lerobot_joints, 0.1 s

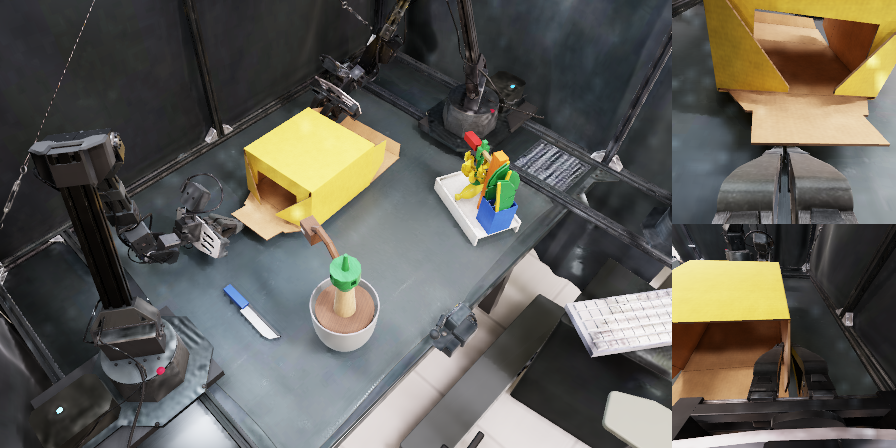R joints -64 19 48 -73 -65 21, 247 -147 69, 1 95 -30, 100 0 3, 3. L joints 55 21 62 -119 60 166, 156 153 25, -5 -91 -42, -99 0 12, 0. Camera -510 512 918, 45 -44 -78, -71 -71 0
{"right_j1.pos": -64.4, "right_j2.pos": 19.2, "right_j3.pos": 47.6, "right_j4.pos": -73.3, "right_j5.pos": -65.1, "right_j6.pos": 21.2, "right_grip.pos": 5, "left_j1.pos": 55.4, "left_j2.pos": 20.8, "left_j3.pos": 61.7, "left_j4.pos": -119.4, "left_j5.pos": 59.7, "left_j6.pos": 165.7, "left_grip.pos": 0}

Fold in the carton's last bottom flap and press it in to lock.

{"right_j1.pos": -64.6, "right_j2.pos": 19.2, "right_j3.pos": 47.4, "right_j4.pos": -73.2, "right_j5.pos": -65.2, "right_j6.pos": 21.4, "right_grip.pos": 0, "left_j1.pos": 52.4, "left_j2.pos": 13.1, "left_j3.pos": 60.6, "left_j4.pos": -119.7, "left_j5.pos": 55.2, "left_j6.pos": 159.8, "left_grip.pos": 0}
